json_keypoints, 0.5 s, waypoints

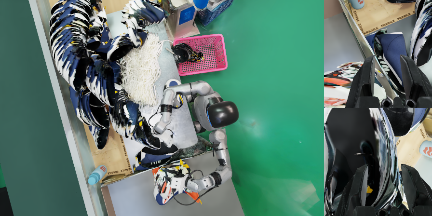R 369 59 173, 45 37 -81, 65 49 58, 39. L 331 247 279, 76 -38 -54, -44 -90 0, 30. Camera 263 -59 1322, -1 -4 -100, -96 28 0
{"right": {"points": [314.3, 14.9, 271.1, 349.2, 44.2, 156.2, 387.8, 73.5, 190.7]}, "left": {"points": [240.7, 291.9, 343.6, 320.3, 224.5, 279.3, 342.4, 269.0, 279.1]}}

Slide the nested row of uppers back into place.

{"right": {"points": [341.4, 20.5, 232.4, 375.5, 49.5, 117.1, 415.0, 79.1, 152.0]}, "left": {"points": [240.7, 292.0, 343.5, 320.4, 224.7, 279.2, 342.4, 269.2, 279.0]}}
